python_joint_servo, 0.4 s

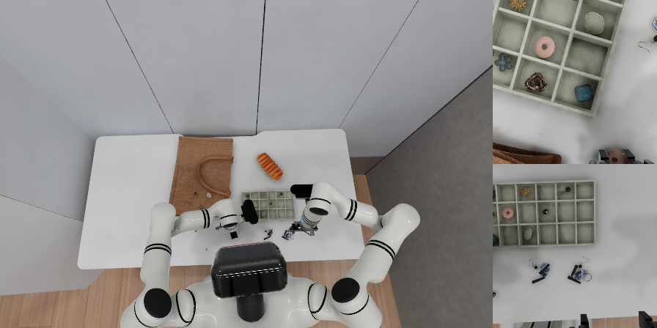R joints 49 73 -124 -114 81 98 73, 213 -203 181, -11 0 -99, 0 -100 0, 59. L joints -63 -108 155 73 -61 -67 -3, 250 63 12, 0 0 -100, -96 -27 0, 20. Camera 68 11 1303, 35 -1 -94, -4 -100 0
right.servo_j([0.848, 1.279, -2.172, -1.986, 1.419, 1.704, 1.266])
right.gripper.move(0.059)
left.servo_j([-1.105, -1.885, 2.706, 1.276, -1.073, -1.165, -0.060])
left.gripper.move(0.020)

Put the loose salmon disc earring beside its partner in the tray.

left.servo_j([-1.180, -1.815, 2.630, 1.387, -1.119, -1.241, -0.103])
left.gripper.move(0.000)
